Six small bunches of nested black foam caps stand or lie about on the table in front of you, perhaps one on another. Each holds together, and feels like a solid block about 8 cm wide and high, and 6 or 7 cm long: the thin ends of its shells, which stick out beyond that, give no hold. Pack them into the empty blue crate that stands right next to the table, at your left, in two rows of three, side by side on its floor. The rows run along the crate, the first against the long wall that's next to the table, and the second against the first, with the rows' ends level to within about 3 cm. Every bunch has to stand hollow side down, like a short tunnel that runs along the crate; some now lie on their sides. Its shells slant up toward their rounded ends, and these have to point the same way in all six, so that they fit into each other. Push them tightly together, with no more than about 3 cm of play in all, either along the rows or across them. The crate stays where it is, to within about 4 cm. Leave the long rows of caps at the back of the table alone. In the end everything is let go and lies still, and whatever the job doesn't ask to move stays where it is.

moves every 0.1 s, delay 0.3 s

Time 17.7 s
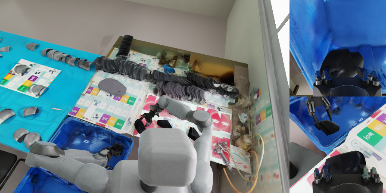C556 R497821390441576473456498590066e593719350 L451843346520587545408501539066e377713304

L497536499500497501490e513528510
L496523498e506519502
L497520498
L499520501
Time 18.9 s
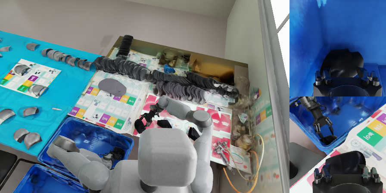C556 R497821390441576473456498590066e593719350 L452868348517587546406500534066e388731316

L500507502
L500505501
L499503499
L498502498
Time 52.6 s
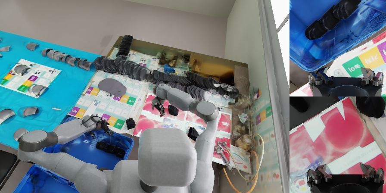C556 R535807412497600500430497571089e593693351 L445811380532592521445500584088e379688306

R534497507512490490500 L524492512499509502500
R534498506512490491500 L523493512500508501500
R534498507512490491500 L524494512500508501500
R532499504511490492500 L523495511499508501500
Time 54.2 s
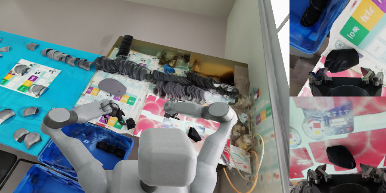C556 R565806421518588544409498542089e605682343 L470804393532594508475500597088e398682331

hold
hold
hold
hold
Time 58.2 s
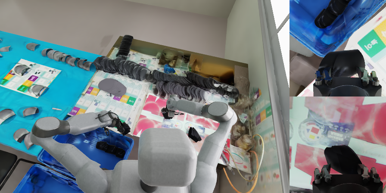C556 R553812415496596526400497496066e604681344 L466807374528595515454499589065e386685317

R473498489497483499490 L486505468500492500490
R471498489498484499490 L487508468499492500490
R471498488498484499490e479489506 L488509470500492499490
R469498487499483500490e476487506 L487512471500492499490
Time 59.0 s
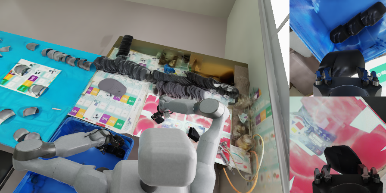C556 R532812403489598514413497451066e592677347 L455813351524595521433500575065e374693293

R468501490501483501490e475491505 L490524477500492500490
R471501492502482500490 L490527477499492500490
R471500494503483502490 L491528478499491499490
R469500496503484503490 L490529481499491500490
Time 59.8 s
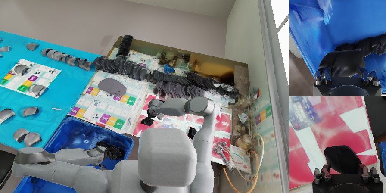C556 R509812397478597511446498416066e581675350 L448832334519594527417500556065e373701292

R471502501503485506490 L492532489500492500490e509522522
R472503501503485507490 L493534489499492501490
R472503501503485507490e502521505 L496534493500492501490
R474505502502486507490e504526506 L497535497500492501490
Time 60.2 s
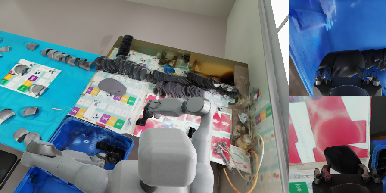C556 R498813396468594509466497406066e578679352 L445845329515594529411501545066e376707303

R473505501501488509490 L497534498499493501490
R485505502500493505490 L499522500500496500490
R488506501500495503490 L500518502
R486506502501494504490e502520503 L500519503
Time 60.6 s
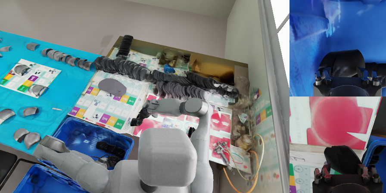C556 R486814396456590504487498401066e578685354 L444858327511595530406500534066e381717311

R486507500501495504490e505523503 L501518505
R489505500500497503490 L500514504e504511501
R494506501 L501510505e503508500
R496507502e502515501 L502507506
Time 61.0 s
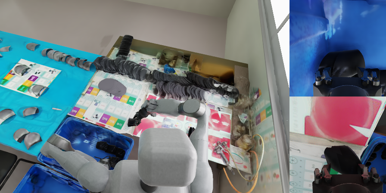C556 R482816396452588501495498400066e577691355 L444865328511595530406500533066e385723315

R496508500e505517501 L503505507
R496507499 L503505506
R498507501 L502505505
R498507501 L502505505
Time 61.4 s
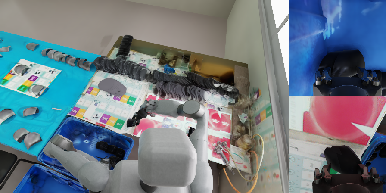C556 R480819396451587500496498400066e578696355 L445868329511595530406500533066e386726316

R498506501e503513500 L502504506
R498504500e504511500 L502503504
R498501501 L501501502
hold
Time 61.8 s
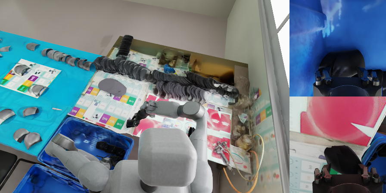C556 R479821396451587500496498400066e578699355 L445870331511595530406500533066e387727317

hold
hold
hold
R500500500500500500525 L500501500500500500514
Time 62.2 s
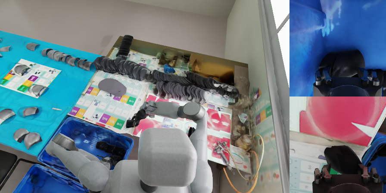C556 R479822396451587500496498400066e579701355 L445870332511595530406500533066e387727317

R500499499500500500525 L500501500500500500512
R504487498500500500522 L500489499500500500510
R508475499500500500507e517489496 L500476500
R515465500500502501500e526482492 L500462501500502500500
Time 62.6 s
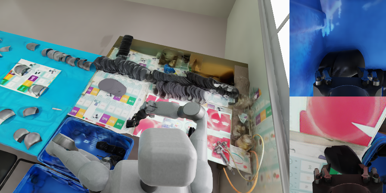C556 R479822397451587500496498400082e580700355 L445870332511595530406500533074e387726316

R520463499500504501500 L502455502500503500500
R528473496500510500500 L505459507500507500500
R531482495501515500500 L508466510501510499500
R534490489500517501500 L506470513501511499513e486478477
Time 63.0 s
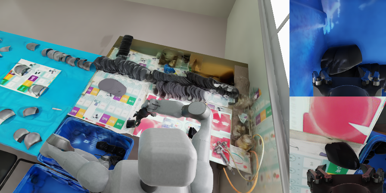C556 R484811395451587500494497400089e588696353 L445857332511595530406500535076e382718312

R534492489500517501500 L505471512500511500513e486481475
R535494489499517501500e533490480 L507471517501511500509
R535495489499517501500e529488481 L509471519501511499500
R537498489500517499500 L507473518501511500500
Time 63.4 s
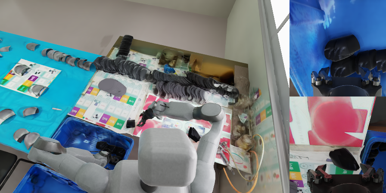C556 R497807394453587513471498404089e602692347 L447845335516595527413500550086e377708304

R536499488500517500500 L507473519501511500500
R535500487499517500500 L508473519501512499500
R536500488499517500500e524495479 L507474520501511500500
R535500488500517501500e522495479 L507476520501511500500
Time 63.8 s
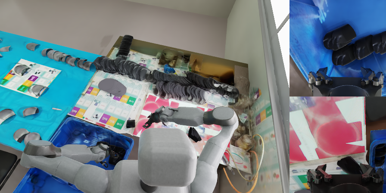C556 R510805390457587524449498414089e614690340 L450834342520595524423501564088e375702299

R536500488500517500500 L509476520501511500500
R536501487499517500500 L507478522501510500500
R534500488499517500500 L507479522501510500500
R535501488500517500500 L505481521501510501500
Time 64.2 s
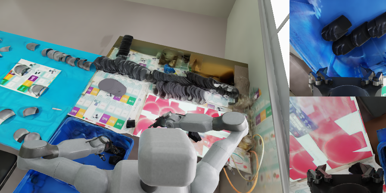C556 R525805387464587534429498430089e623690332 L453825349525595520435501576088e374698297

R535501488500517500500 L505483521501509501500
R535501486499517501500 L505486520501508500500
R534501487499517501500 L505488520501508500500
R535501487499518500500 L505488520501508500500
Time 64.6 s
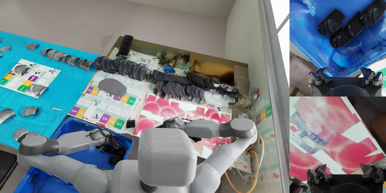C556 R538805384473587542414498449089e631692324 L456817356528595516446501584088e376693301

R535501487499518500500 L506488520501507501500
R534501487500517500500 L505490520501507501500
R534502487500517500500 L506490520501508500500
R534502486499517501500 L505491521501508500500
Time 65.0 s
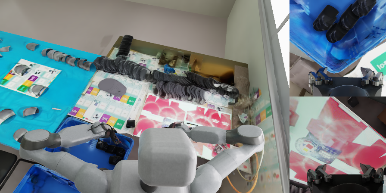C556 R552805380484587547404498472089e638694315 L459813362529595513456501590088e379689307

R534503486499517501500 L506491521501507500500e515487518
R535502487499518500500 L506492521501507500500e515488518
R534502486499517500500 L505493520501507501500
R533502486499517500500 L505495521501508501500
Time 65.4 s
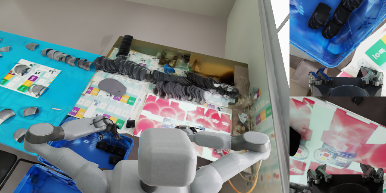C556 R566805377496586550400497496089e642696307 L462809370531594510466501594088e384685314

R534503486499518500500 L507495521501508500500
R533502486499517500500 L505496522501507500500
R534502486499517501500 L506496521501507501500
R534502487499517501500 L506496521500508501500
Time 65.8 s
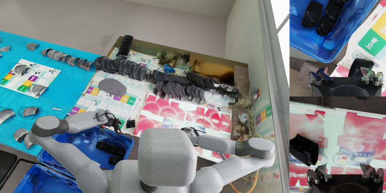C556 R580805373508586550402498521089e646698300 L465806377532594507477501597088e390681322

R532501488500516500500 L506497520500507500500
R523501492500512500500 L502499516501504500500
R517501494499509500500 L503499515501505501500
R515501495500507500500 L505499515500506501500
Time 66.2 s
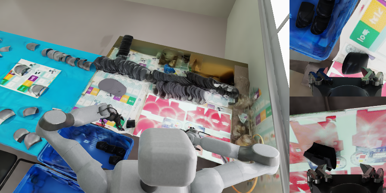C556 R593806369519587546410497542089e648700294 L467805384533594503488501599088e396680328

R513499497500506500500 L506498517501506500500
R511500496500505500500 L503500514501505500500
R509499498500505500500 L502500511500503500500
R507499498500504500500 L502500509500503500500
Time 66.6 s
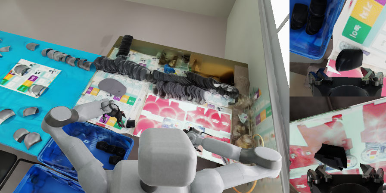C556 R599806367523587543414498551089e649700291 L469804390533595501495501600088e400680333

R506499499500503500500 L501500508
R506500498500503500500 L501500507500502501500
R506500498500503500500 L502500507500503501500
R506500498500503500500 L503500507501503500500
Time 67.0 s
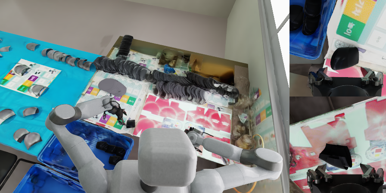C556 R601806366525587542417497556089e649701289 L470804393533594499500501600088e403680336

R504500499 L500500505e500504501
R502499500 L499500502
hold
hold
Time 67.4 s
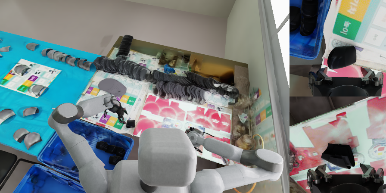C556 R603806366527587541419497558089e649701288 L471804395532595499503500600088e405681337

L498501500
L498501500
hold
hold
hold
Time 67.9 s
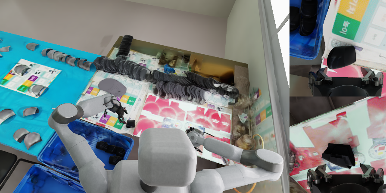C556 R603806366527587541419497558089e649701288 L471804396533595499503500600088e405682337

R506512503 L502513499
R512523506 L505525498500499500500
R516531506 L508532496
R514532507 L510531497
R512533510 L512530499
R510531510 L512528499
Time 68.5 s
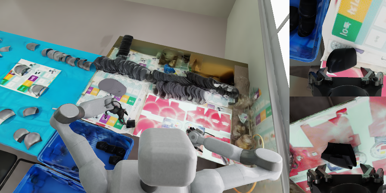C556 R607812369527587542419496559089e649701291 L472812395532595499502500600088e406686339

R506522505 L509518500
R502511500499499499460 L505507500500499500460
R499504498499499500460 L503500502500499500460
R499502498499499500460 L502499501500500500460
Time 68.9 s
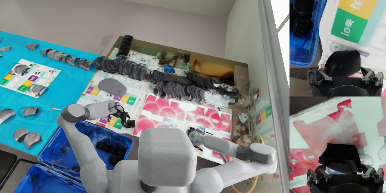C556 R611823374527587542419497559089e647702296 L476823394532595499502501600088e410691343

R499502499500499500460 L502499500500500499460
R499501499500499500460 L502499500500500499460
R499501498500500500460 L502499500500500500460
R500501498500500500460
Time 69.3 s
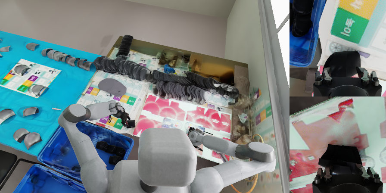C556 R611823373527587542419497558053e647702297 L476823395532595499501500600066e410692344

R500494498 L501492500
R499486498 L501484500
R499473501 L501472501
R499463504 L500465500
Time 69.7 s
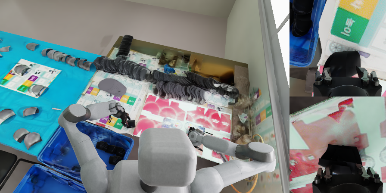C556 R611823373527587541419498558053e647702296 L476822395532595499501500600066e410691343

R499473506 L501476500
R499488505 L501492500
R499497501
R499498501
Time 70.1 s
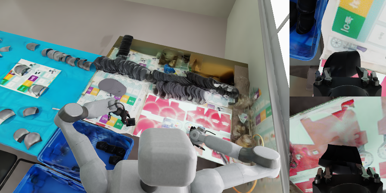C556 R611813373527587541419498558053e649701291 L477811395532595500501500600066e408686341

R500498501
hold
hold
hold
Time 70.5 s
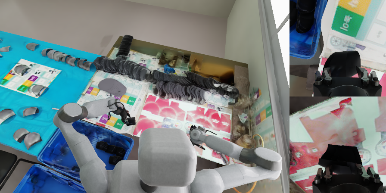C556 R611813373527587542419497558053e649701290 L477811395532595500501500600066e407684340

hold
R486500503500492500490 L492493492500496505490
R472501505500483500490 L485486485500491509490
R464502506500480500490 L483485480500490509490
R464502505499480500490 L480491476500491509490
R464502506499480500490 L478496474499491509490
R464501507500480500490 L478496474499491508490
R465501506500480500490 L478497475499491507490
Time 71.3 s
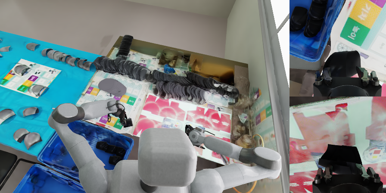C556 R599812375516587547407497536053e648700291 L469808388518598502487500599066e404679336

R466501505500481500490 L478498475499491506490
R467502506500482500490 L478499475499491505490e496483488
R466502506500481500490 L478499475499490505490e499480490
R468502507500481499490 L475500476499491505490
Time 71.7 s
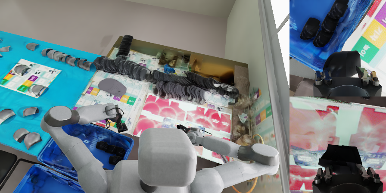C556 R585812378502587550400497508053e647699296 L459807378507600502473500596066e400675330

R469501507500482499490 L477502475499491504490
R468501507500481500490 L477505476499490503490e494490489
R468501507500481500490 L479506476499490502490e499487491
R470502508500482499490 L475509477499491502490
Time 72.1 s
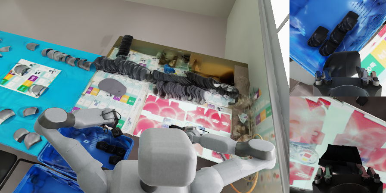C556 R571813380488587549402497482053e645698302 L450807368500600501459500591066e397671325

R468502508500482499490 L477511477499490501490
R468501508500481499490 L479514478500490501490e495497492
R468500508500481499490 L480515479501490500490e501493497
R468500509500481500490 L478517479500491500490
